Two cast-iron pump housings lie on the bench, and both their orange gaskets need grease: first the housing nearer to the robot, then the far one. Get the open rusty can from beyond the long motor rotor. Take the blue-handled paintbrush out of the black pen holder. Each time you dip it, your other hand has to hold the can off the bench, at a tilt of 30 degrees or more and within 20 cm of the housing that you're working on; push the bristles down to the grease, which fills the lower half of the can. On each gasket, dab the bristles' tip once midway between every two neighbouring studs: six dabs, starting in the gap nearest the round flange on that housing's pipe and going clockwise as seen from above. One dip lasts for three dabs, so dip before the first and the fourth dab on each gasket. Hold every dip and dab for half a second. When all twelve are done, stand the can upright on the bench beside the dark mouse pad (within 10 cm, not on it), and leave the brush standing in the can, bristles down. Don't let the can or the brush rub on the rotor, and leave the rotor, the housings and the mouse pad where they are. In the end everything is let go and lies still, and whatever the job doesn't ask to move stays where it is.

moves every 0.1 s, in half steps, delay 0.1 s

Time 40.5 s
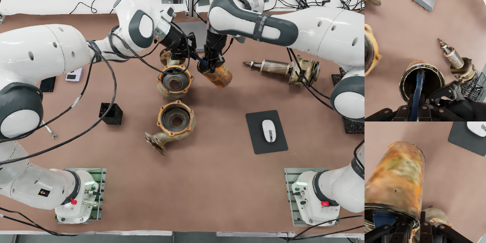C571 R531707376495593464538469413014e613621314 L516696387567574495570439536010e404608302

R490488512 L514544502500508504491
R490488512 L512542502500508504491
R488488512 L512542502498508504491
R488488510 L502540508500512506491
R488490510 L492538512500518508491
R488490508 L462504506498516510491
R490492508 L434470500496510510491
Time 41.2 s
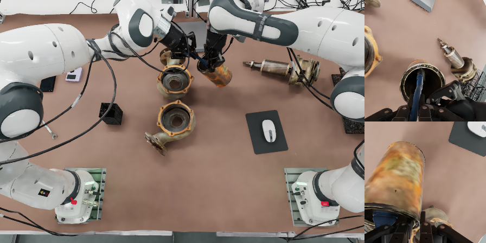C571 R531706377495594465538470413014e613621314 L516695388566575494572440534010e403608302

R494496508 L418438501496506508490
R500502504 L410408503496504506490
R504510500 L404394503498502508490
R506512498 L404396505498500510490
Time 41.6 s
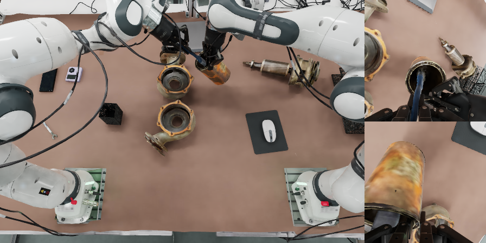C571 R529704378494594467539472412014e613621313 L505683389565576491573441534010e399605298

R506512498 L404438513498492518490
R506512498 L404478521494486524490
R506512498 L422524537490474540490
R506512498 L438552548486464550490
